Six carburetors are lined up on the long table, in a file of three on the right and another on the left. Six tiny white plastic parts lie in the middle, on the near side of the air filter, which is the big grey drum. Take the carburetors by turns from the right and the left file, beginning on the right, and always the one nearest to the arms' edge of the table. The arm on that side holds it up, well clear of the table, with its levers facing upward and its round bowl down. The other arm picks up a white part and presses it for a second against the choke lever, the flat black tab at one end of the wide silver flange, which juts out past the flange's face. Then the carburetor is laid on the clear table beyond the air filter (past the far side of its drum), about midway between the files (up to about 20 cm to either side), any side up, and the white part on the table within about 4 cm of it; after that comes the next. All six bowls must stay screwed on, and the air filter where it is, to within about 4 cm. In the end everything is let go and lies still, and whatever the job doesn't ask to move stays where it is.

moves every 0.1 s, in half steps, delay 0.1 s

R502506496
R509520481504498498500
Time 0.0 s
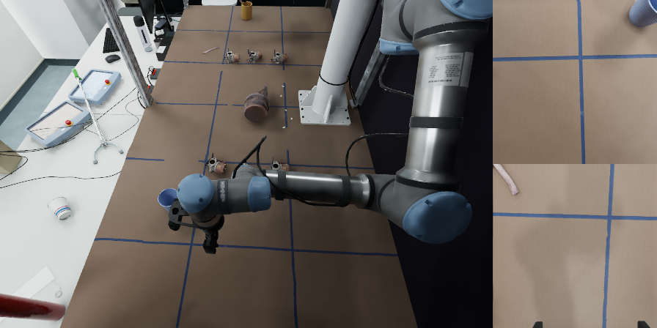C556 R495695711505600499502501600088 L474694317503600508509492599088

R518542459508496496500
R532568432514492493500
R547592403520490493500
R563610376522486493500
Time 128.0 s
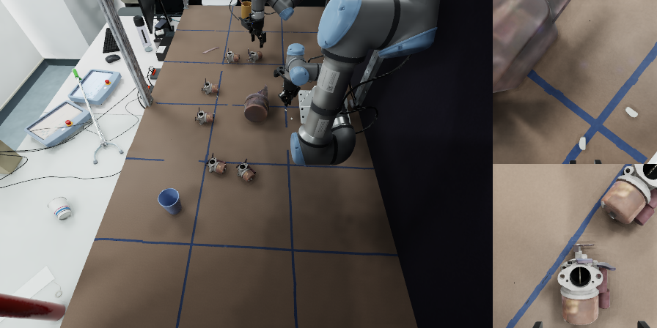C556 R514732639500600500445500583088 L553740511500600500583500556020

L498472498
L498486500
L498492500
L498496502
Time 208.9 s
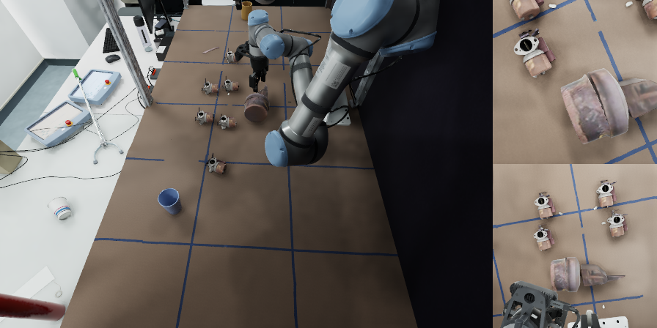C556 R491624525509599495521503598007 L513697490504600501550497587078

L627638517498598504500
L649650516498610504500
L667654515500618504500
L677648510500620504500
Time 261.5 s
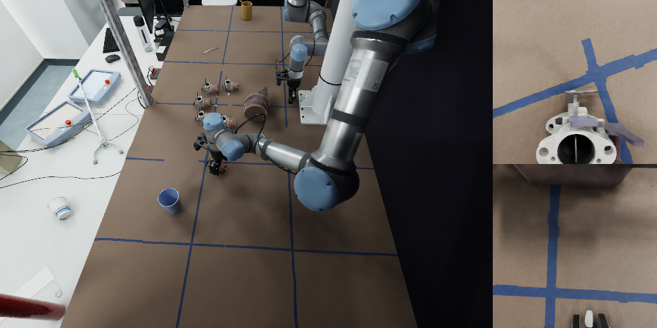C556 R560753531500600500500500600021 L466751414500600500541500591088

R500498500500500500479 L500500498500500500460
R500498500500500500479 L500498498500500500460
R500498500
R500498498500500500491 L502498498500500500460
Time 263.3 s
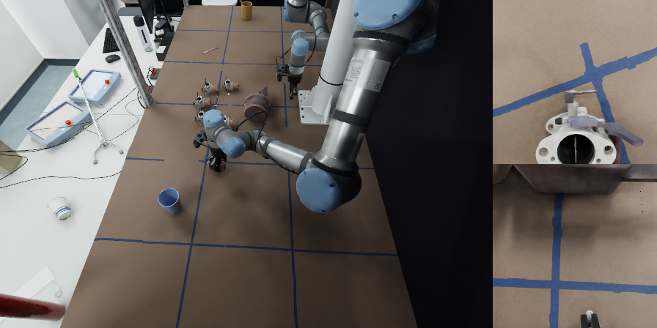C556 R560744530500600501501499600007 L466746414499600501542500591066

R494332498500522500493 L504408542516536537490
R488336497500524500493 L508406566518540543490
R469344490500526498493 L511404594523542547490
R453352485500526498493 L516404613525542549490
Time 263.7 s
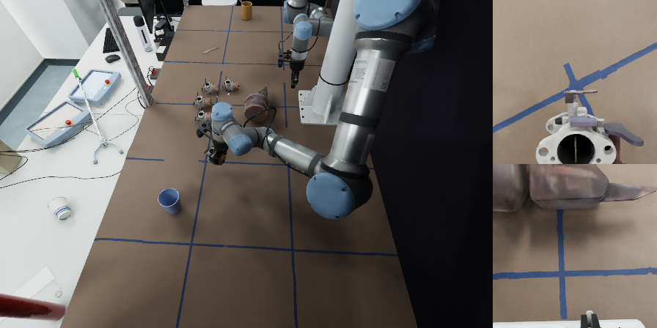C556 R560724530500600500510500600007 L466735418486599507553501585066

R435362478500524496493 L519402627527540551490
R418370471500522494493 L520400635529538550490
R408376467500522492493 L522398641533534550490
R400380464500520492493 L522398645535532550490
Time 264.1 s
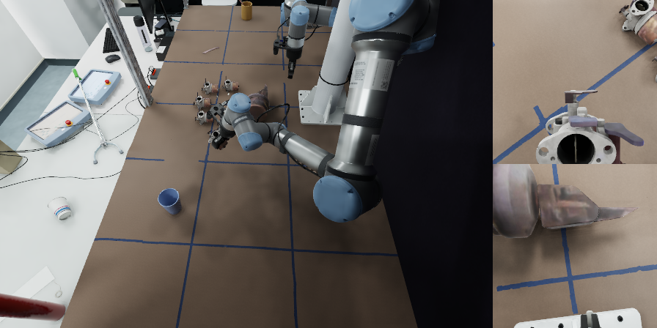C556 R552707527502600500520499598007 L468723433468592522566505575066

R396384462499520490493 L524396647537530550490
R392386460497520488493 L524394647539528550490
R390384460497520486493 L524392649543524550490
R387384458495520484493 L524392649545522548490
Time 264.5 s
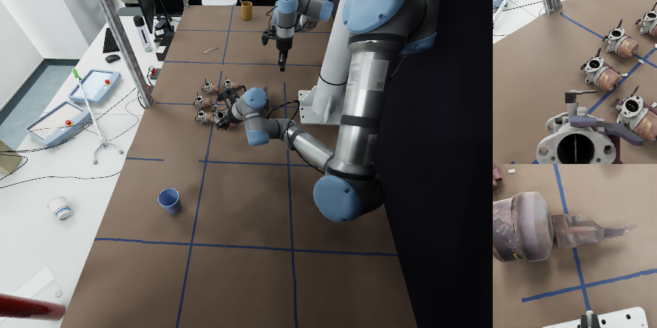C556 R540693523506600500528498596007 L470711451454579540574510566066

R385382458495520482493 L526390651549518547490
R414410467495516486493 L521416617538512534490
R412410467495516484493 L521414617540510534490
R410406465493516482493 L521416619542508532490
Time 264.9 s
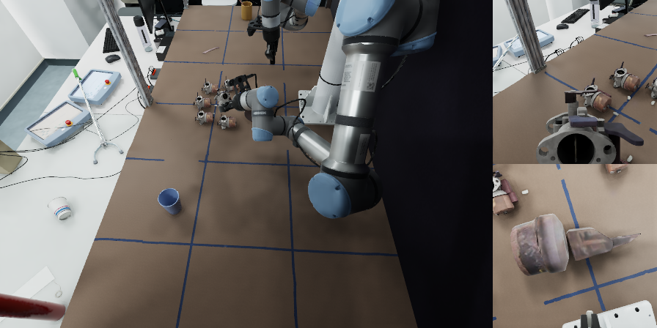C556 R527681518512599498536498593007 L473698468444560557577512562066

R400398462491518480493 L521406631546508535490
R391388458489520479493 L524398643552506535490
R385382456489522479493 L526392649556502535490
R383378456487522481493 L527390653560500533490
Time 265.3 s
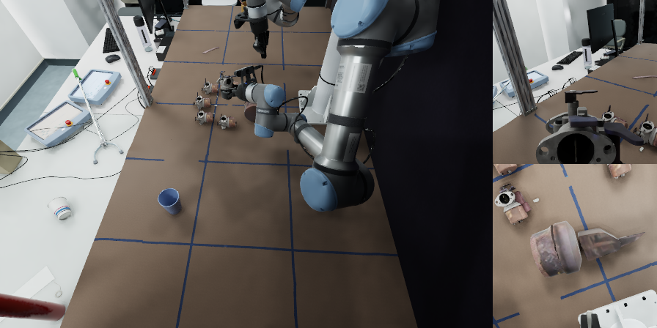C556 R516669513520598493542498591007 L475687483439540568577512562066

R410406467489516485493 L520416615547498523490
R410404465489516487493 L520416615547496521490
R416412469489516489493 L520422607545496518490
R414412467489516491493 L520420609545494516490
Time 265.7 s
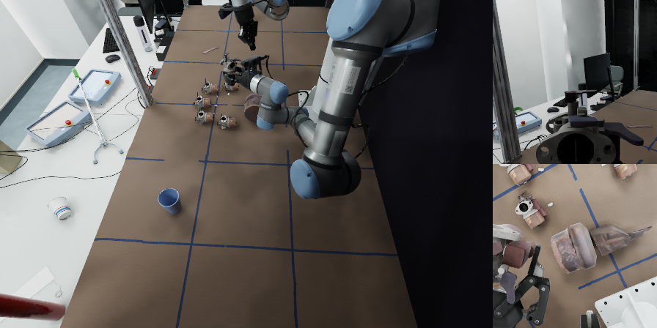C556 R504657509526596487549498587007 L477675499435517574576507565066

R435432476492512492493 L517440583535496512490
R455452482494508496493 L511460557524496507490
R473470489496504498493 L508480532514498503490
R486484495 L505492516508498502490
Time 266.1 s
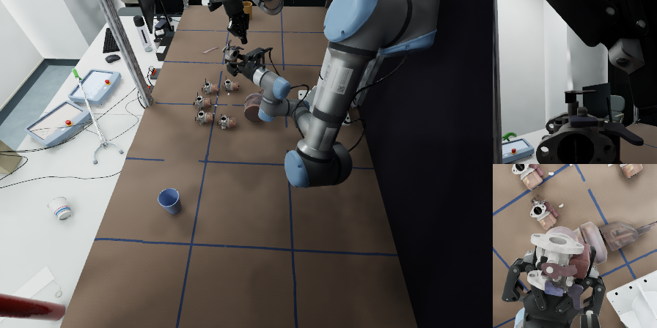C556 R496649506529594482554499584007 L479667510433502575575501567066

R492490498 L502498508
R496494498 L502500504
R498496500
hold
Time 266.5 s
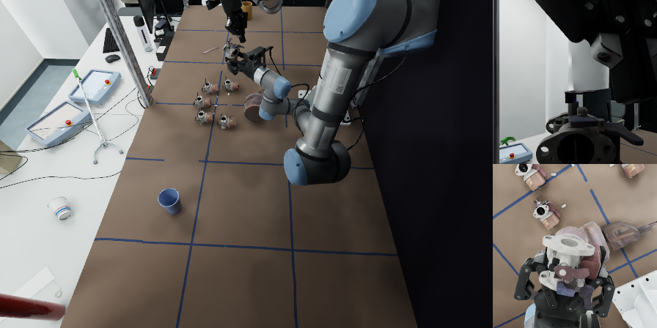C556 R494647505529594481555500584007 L479666511433500574574500567066

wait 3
R504506500
R506510498
R506514498
R508518498
R508520500
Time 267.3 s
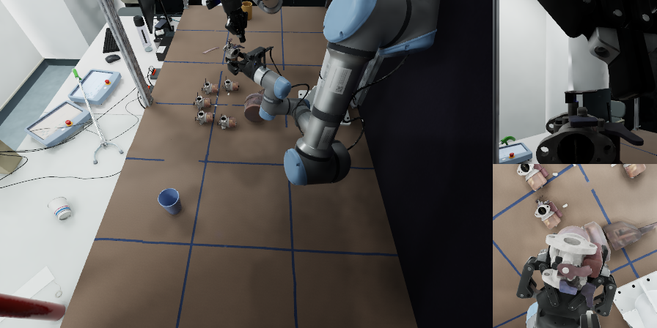C556 R494647505528594481554501584007 L480666512433500574574500567066

R506516500
R506516500
R506514500
R506514500
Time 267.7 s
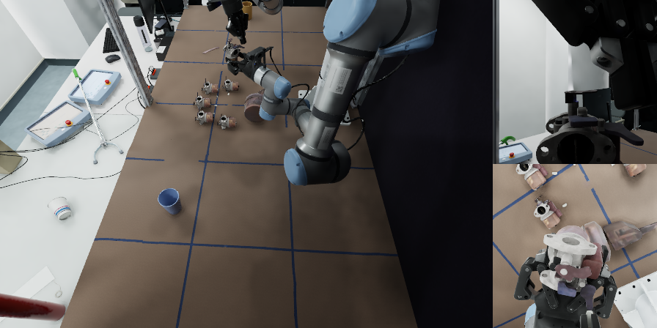C556 R495649505528594481554501584007 L480666511433500574574500567066

R504514500
R504514500
R504514500
R504514498
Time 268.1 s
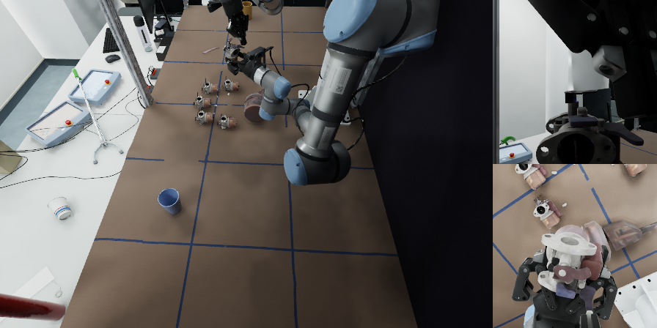C556 R495650505528594481554501584007 L480666511433500574574500567066

R504514498
R504514498
R504514500
R504514500
